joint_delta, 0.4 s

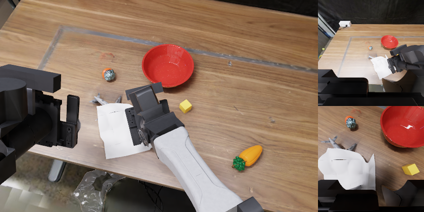R joints 39 136 112 -34 6 9, 431 87 15, 46 25 -85, 48 -88 0, 65. L joints 1 72 71 -41 0 1, 335 258 219, 74 2 -67, 2 -100 -2, 74. Camera 155 3 751, 45 10 -89, 22 -98 0

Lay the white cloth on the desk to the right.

R494521503543496492435
